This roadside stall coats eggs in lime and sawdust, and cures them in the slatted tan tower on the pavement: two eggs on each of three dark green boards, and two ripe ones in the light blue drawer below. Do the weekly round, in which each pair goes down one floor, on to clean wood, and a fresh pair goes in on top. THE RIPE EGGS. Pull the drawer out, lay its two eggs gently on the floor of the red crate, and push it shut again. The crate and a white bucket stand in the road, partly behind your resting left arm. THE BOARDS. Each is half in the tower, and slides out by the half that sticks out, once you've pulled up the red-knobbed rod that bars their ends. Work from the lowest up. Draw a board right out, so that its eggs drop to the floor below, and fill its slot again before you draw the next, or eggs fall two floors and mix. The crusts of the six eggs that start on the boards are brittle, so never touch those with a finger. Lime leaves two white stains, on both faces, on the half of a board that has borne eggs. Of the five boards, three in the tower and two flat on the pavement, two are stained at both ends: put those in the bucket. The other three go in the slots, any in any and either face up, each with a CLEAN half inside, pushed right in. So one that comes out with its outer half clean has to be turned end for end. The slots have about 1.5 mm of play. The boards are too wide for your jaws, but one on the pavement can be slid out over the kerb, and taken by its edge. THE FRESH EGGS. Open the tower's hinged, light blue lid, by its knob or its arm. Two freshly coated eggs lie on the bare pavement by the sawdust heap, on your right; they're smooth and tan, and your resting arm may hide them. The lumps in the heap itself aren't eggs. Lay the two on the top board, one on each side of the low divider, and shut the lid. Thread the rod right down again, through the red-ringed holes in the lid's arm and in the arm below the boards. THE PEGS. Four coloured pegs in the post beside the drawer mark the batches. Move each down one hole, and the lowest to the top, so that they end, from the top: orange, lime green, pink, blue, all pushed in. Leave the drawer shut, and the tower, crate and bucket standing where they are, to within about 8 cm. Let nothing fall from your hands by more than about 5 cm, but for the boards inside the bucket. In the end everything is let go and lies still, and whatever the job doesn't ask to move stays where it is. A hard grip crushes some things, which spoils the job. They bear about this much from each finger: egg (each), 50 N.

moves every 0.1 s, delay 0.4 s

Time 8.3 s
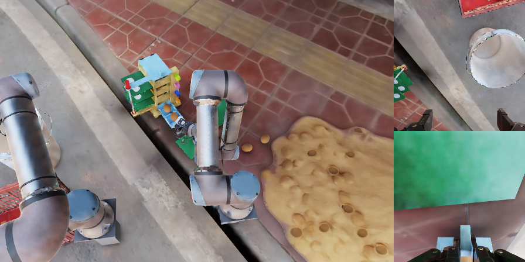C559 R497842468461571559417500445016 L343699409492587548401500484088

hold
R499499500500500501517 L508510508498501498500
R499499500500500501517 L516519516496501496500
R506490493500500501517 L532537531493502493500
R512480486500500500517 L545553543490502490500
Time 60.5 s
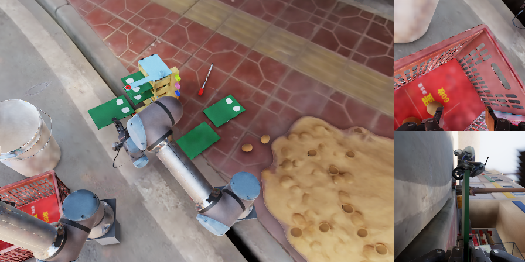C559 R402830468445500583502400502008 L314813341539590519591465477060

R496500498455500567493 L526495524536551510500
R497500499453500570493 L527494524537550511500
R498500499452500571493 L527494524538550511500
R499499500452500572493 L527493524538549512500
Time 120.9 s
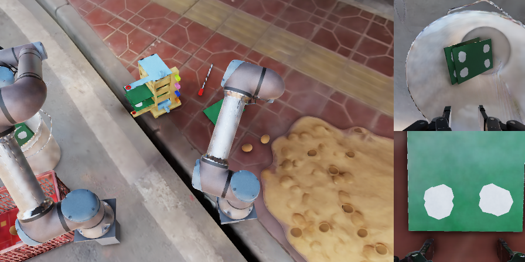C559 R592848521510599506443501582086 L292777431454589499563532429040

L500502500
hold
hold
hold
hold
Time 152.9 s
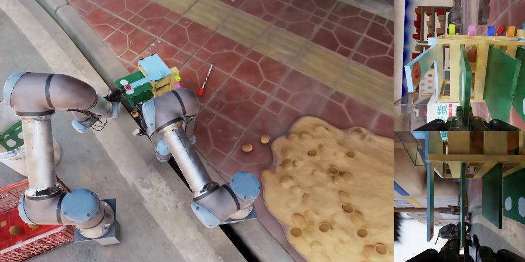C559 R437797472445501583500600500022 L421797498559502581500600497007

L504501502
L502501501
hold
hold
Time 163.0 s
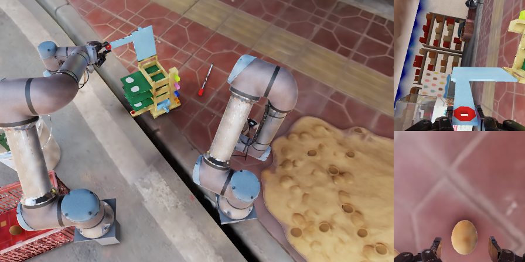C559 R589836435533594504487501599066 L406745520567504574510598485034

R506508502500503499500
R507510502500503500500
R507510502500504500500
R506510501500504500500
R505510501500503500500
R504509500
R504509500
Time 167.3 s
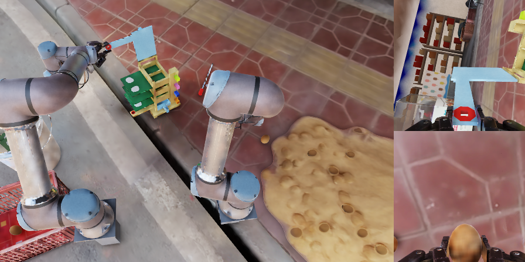C559 R558804470521594526432495573046 L406745520567504574510598485034

R413442557505464498490
R412442556505464498490
R410445554504464497490
R408446553504464497490
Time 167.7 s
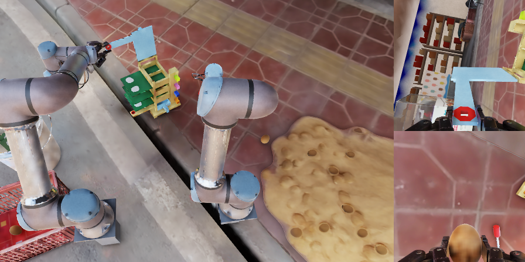C559 R539790486512593534413494548046 L406745520567504574510598485034

R405450551504464497490
R403454550503463497490
R400462548503463496490
R397469547502462496490
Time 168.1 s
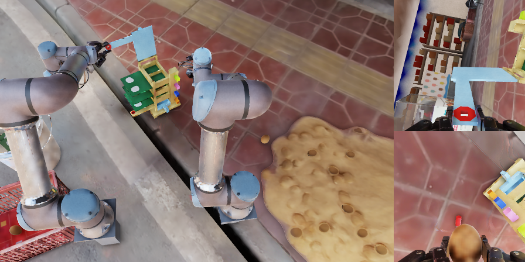C559 R518776500502592540402494520046 L406745520567504574510598485034

R394481544501462496490
R391492540500461496490
R401503533499465497490
R412511526498469497490
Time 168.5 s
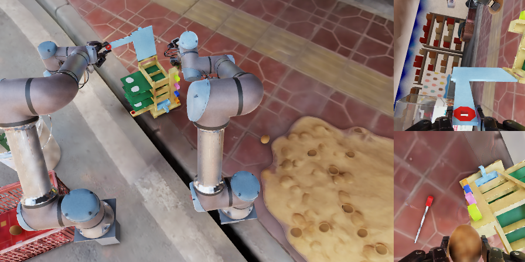C559 R495765512492591542401496489046 L406745520567504574510598485034

R433526523498478498490
R451539523499486499490
R467543522499493499490
R478544521500497500490
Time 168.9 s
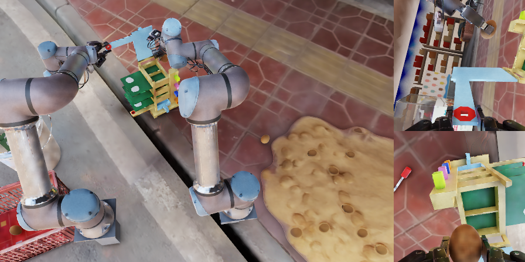C559 R470762523483591538409499459046 L406745520567504574510598485034

R486533515
R492523510
R495513506
R498507503
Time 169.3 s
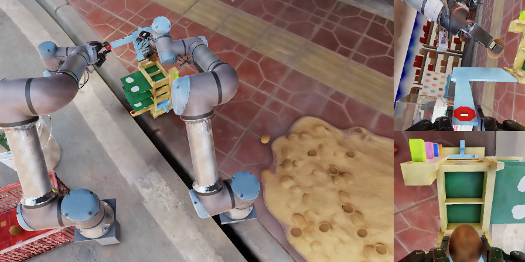C559 R457769528479592534415500447046 L406745520567504574510598485034

R499504502
R499502501
hold
hold
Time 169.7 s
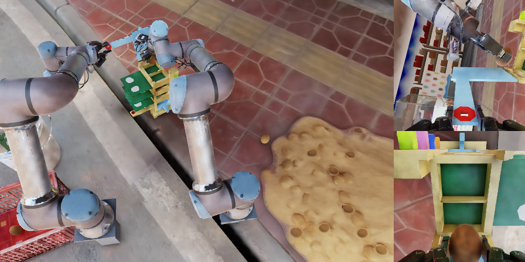C559 R454775531478591534416500446046 L406745520567504574510598485034

hold
hold
R500507500
R500514501
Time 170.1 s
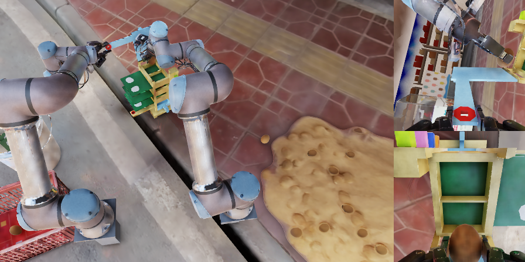C559 R454776531478591534416500446046 L406745520567504574510598486034

R500525501
R500535500
R500538500
R500540499
R501535499
R501530499
R501521499
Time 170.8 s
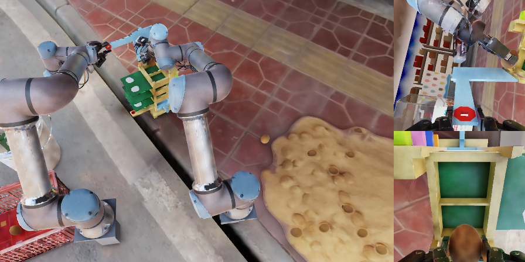C559 R454781532478591534416500446046 L406745520567504574510598486034

R501513499
R501507500
R500504500
R500503500
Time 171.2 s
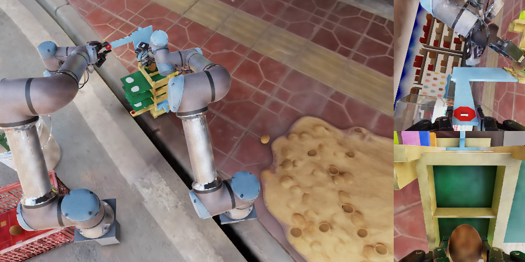C559 R454789531478591534416500446046 L406745520567504574510598486034

hold
hold
hold
hold
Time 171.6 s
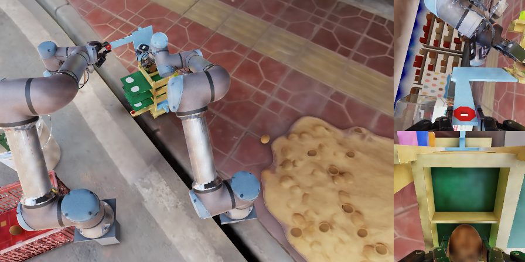C559 R454791531478591534416500446046 L406745520567504574510598486034

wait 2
R500499500500499500514
R500499500500499500511
R500486500500499500511
R500472500500500500511
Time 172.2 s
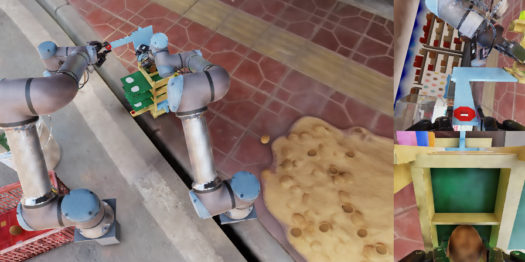C559 R454792531478591534416500446046 L406745520567504574510598486034

R501453499500500500510
R501437499
R507434490
R513436481
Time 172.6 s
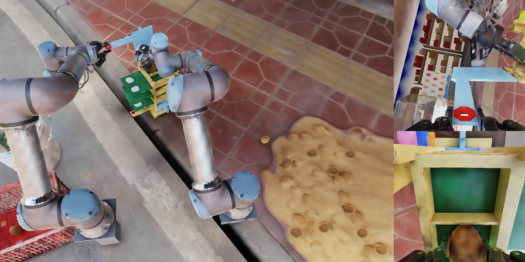C559 R454791531478592534416500446052 L406745520567504574510598486034

R520442471
R525449463
R538456465500503501500
R550461469500506502500
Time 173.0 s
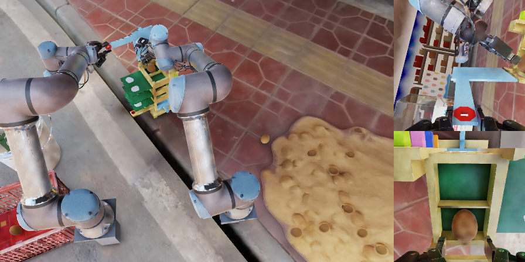C559 R454779531478591534416500446056 L406745520567504574510598486034

R570472472500510503500
R587482474499513503500
R598497475498516503500
R605509475497518502500
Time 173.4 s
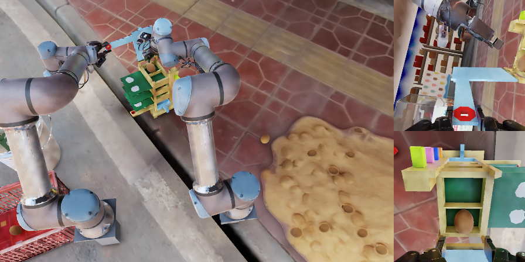C559 R460766523478591534416500446056 L406745520567504574510598486034

R607522474496519501500
R607530473495519501500
R606538471494520500510
R605543469494520500510
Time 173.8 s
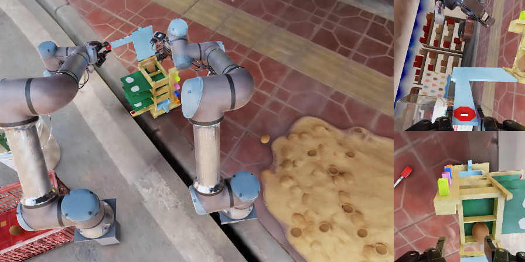C559 R479761517479591535411498454056 L406745520567504574510598486034

R603547467493520499510
R601549465493520499510
R600551462492520499500
R598552460492520499500
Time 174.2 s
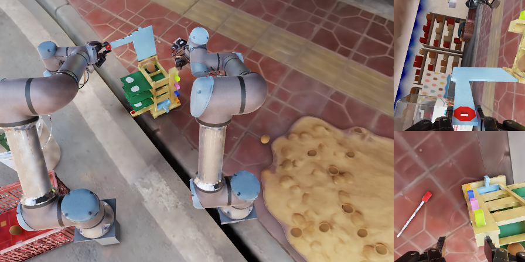C559 R504768511484592535405495469056 L406745520567504574510598486034

R597552457492521499500
R595552455492521499500
R594552452492522499500
R593551449492522499500
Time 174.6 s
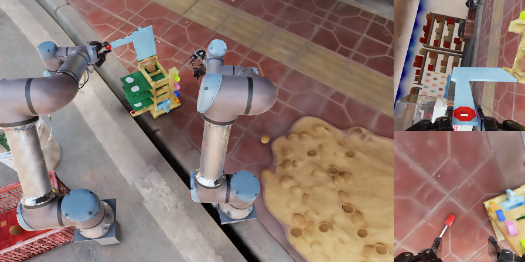C559 R529780503490595531401495486066 L406745520567504574510598486034

R592551446492523499500
R591551443492523500500
R590549441492524500500
R589548439493524500500
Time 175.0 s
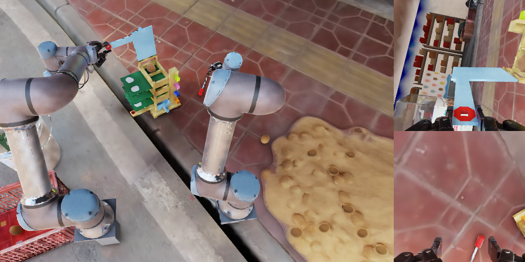C559 R552792492496596526400495503066 L406745520567504574510598486034

R589546437493525500500
R588544435494526500500
R589541434495527499500
R589539433496528499500
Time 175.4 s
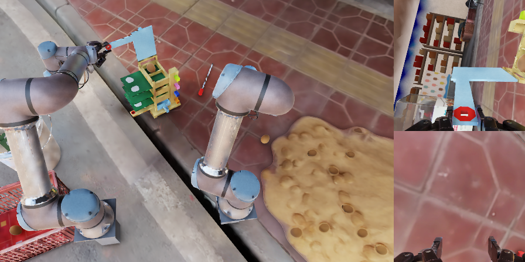C559 R574804479501598520403496522066 L406745520567504574510598486034

R583534437497526499500
R576529442498525499500
R558531457498519499500
R541535471499513499500
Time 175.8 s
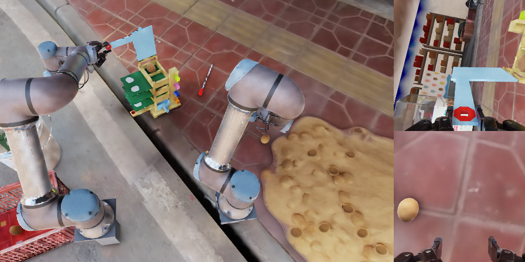C559 R595815464504599514410498543066 L406745520567504574510598486034

R526538484499508499500
R516540493499504499500
R509530497
R505520499
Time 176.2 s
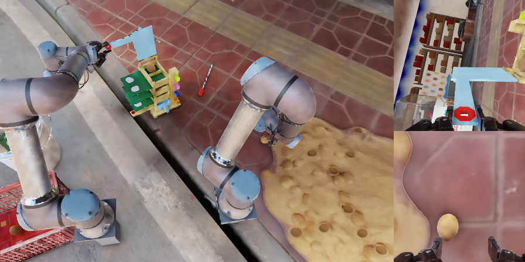C559 R614823451508599511420499560066 L406745520567504574510598486034

R503512499
R501506499
R501503499
hold
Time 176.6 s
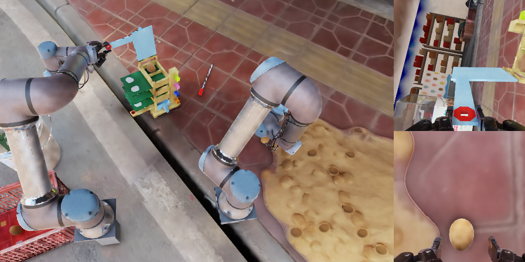C559 R618831448509599510423500564066 L406745520567504574510598486034

hold
hold
hold
hold
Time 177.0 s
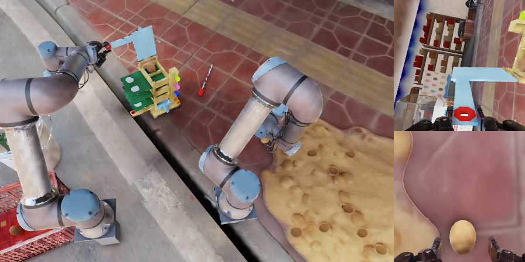C559 R619833448509599510423501564066 L406745520567504574510598486034

R501503501
R502507502500501501500
R503510503
R504512504
R504512504501502500500
R503512504
R502511503
R501511502
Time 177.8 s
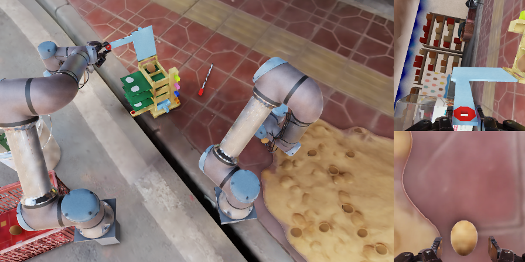C559 R619835448509599510423501564066 L406745520567504574510598486034

R501510502
R501510502
R501510502
R500510502
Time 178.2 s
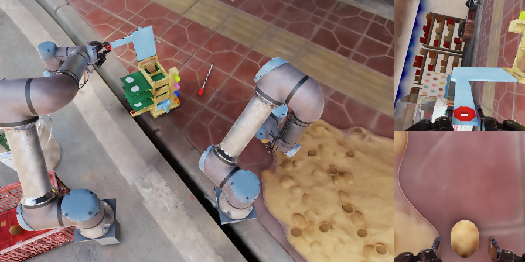C559 R620838449509599510424500565066 L406745520567504574510598486034

R500510502
R500510502
R500510502
R500510502
